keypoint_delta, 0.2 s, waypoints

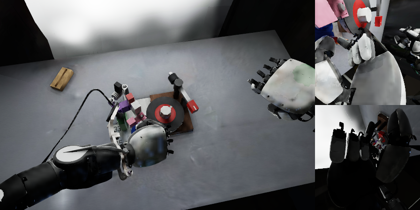R 271 452 234, -31 95 6, 66 27 -70, 34, tips 43 104 69, 46 44 74, 27 74 4, 40 74 -9, 51 73 -27. L -39 568 161, 0 100 0, 98 0 18, 6, tips 36 -89 66, 34 -56 66, 12 -75 5, 24 -77 -10, 38 -77 -26. Camera 640, 0 90 43, 100 0 0

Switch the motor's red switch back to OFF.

R499499501498500501506502495t500500500i500501500 L500508505509500498493500495t500498501l500500500
